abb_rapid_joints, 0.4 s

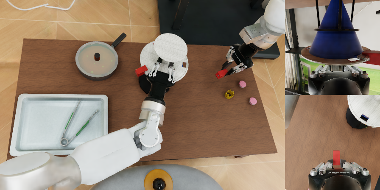R joints 21 48 -74 72 10 -8 -73, 539 -261 387, -4 9 -100, 94 34 -1, 20. L joints 30 -68 57 -75 147 33 50, 596 -49 423, 93 -33 15, 34 94 0, 27. Camera 158 198 1068, 39 -20 -90, -10 -98 18
T_ROB_R: MoveAbsJ [20.9,47.6,-74.1,72.4,10.1,-7.7,-72.7], vmax, fine, tool0;
T_ROB_R: g_MoveTo 19.7;
T_ROB_L: MoveAbsJ [29.6,-68.2,57.0,-75.1,146.8,32.8,50.1], vmax, fine, tool0;
T_ROB_L: g_MoveTo 27.1;

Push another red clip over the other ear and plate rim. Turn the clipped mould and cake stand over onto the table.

T_ROB_R: MoveAbsJ [21.4,56.8,-73.0,57.8,11.3,-0.7,-75.9], vmax, fine, tool0;
T_ROB_R: g_MoveTo 7.8;
T_ROB_L: g_MoveTo 11.6;
